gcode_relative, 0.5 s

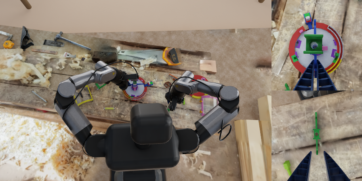R 266 -237 60, -24 9 -97, 36 93 0, 28. L 397 52 114, 1 -47 -88, -100 -4 1, 5. Camera -14 33 1271, 30 -2 -95, -5 -100 1

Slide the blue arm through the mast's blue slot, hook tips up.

T1 G91 G1 X0.0 Y0.0 Z0.0 A0.0 B0.0 C0.0 S27.3
T2 G91 G1 X-10.3 Y-2.0 Z-0.5 A-0.4 B-0.1 C16.2 S0.0
